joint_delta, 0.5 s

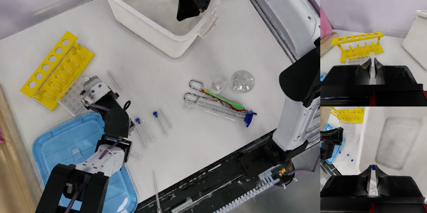R joints -1 121 119 -64 -36 -27, 465 -220 192, 34 60 -72, 63 -72 -29, 11. L joints -42 123 50 72 -53 -3, 441 89 90, 98 19 -1, 19 -98 4, 10. Camera 156 9 757, 18 -10 -98, -47 -88 1

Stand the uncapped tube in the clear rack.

R501496499502491499489 L499503499509503500490
